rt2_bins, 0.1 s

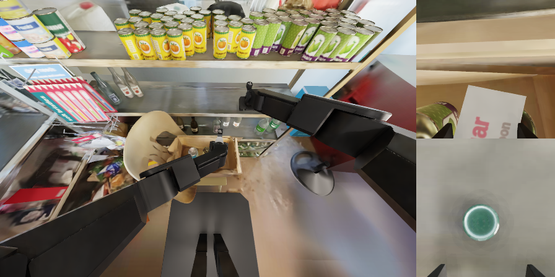R 714 -192 -261, 45 -2 -90, 3 -100 3, 50. L 534 -38 -413, 52 -4 -85, -9 -100 -2, 40. Base. Camera 217 25 244, 49 0 -87, 1 -100 1

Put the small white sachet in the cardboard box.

0 129 127 128 128 128 128 126 129 128 127 128 128 128 164 128 128 128
